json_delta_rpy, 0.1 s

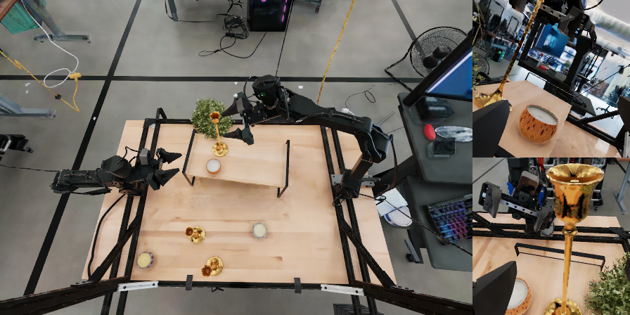R 142 52 331, -10 91 -40, 99 11 0, 79. L 38 225 243, 22 -96 16, -88 -12 46, 80. Camera -252 7 928, 42 1 -91, 2 -100 0

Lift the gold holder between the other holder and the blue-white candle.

{"right": {"grip": 1.00}, "left": {"position": {"x": -3.1, "y": -1.9, "z": 0.8}, "rotation": {"roll": 0.7, "pitch": -0.3, "yaw": -0.7}}}
